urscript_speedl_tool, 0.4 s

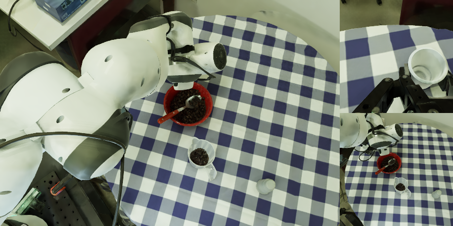R -76 889 522, -62 70 34, 48 0 87, 41. Camera 928, 0 93 36, 100 0 0

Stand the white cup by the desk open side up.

speedl(in_tool([0.002, 0.001, 0.001, 0.00, 0.00, 0.00]), a=5)
rq_move(253)
